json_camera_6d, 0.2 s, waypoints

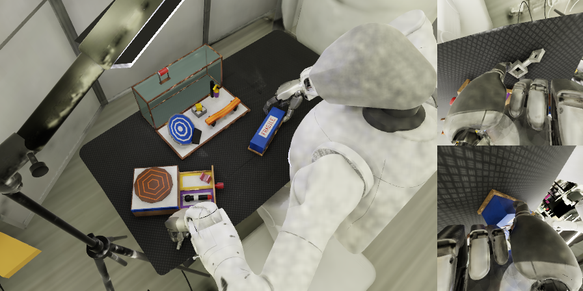R 246 -127 1248, -26 85 47, 86 42 -30, 65, tips -50 -60 202, -46 -135 202, -18 -77 99, 1 -78 93, 19 -85 82. L -115 293 1024, -5 69 72, -94 -27 20, 30, tips -47 78 196, -46 118 198, -21 74 101, -1 77 95, 18 83 84. Camera 1043, 0 -52 -86
{"right": {"position": [0.246, -0.127, 1.248], "rotation": [0.450, -0.323, 0.833, 0.855, 0.423, -0.299], "gripper": 0.065, "thumb": [-0.050, -0.060, 0.202], "index": [-0.046, -0.135, 0.202], "middle": [-0.018, -0.077, 0.099], "ring": [0.001, -0.078, 0.093], "little": [0.019, -0.085, 0.082]}, "left": {"position": [-0.115, 0.293, 1.024], "rotation": [-0.336, 0.667, -0.665, -0.941, -0.272, 0.202], "gripper": 0.030, "thumb": [-0.047, 0.078, 0.196], "index": [-0.046, 0.118, 0.198], "middle": [-0.021, 0.074, 0.101], "ring": [-0.001, 0.077, 0.095], "little": [0.018, 0.083, 0.084]}}

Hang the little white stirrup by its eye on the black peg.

{"right": {"position": [0.236, -0.156, 1.141], "rotation": [0.557, -0.099, 0.824, 0.795, 0.349, -0.496], "gripper": 0.068, "thumb": [-0.050, -0.060, 0.202], "index": [-0.046, -0.135, 0.202], "middle": [-0.018, -0.077, 0.099], "ring": [0.001, -0.078, 0.093], "little": [0.019, -0.085, 0.082]}, "left": {"position": [-0.112, 0.231, 0.956], "rotation": [-0.438, 0.668, -0.602, -0.893, -0.246, 0.377], "gripper": 0.000, "thumb": [-0.047, 0.078, 0.196], "index": [-0.046, 0.118, 0.198], "middle": [-0.021, 0.074, 0.101], "ring": [-0.001, 0.077, 0.095], "little": [0.018, 0.083, 0.084]}}
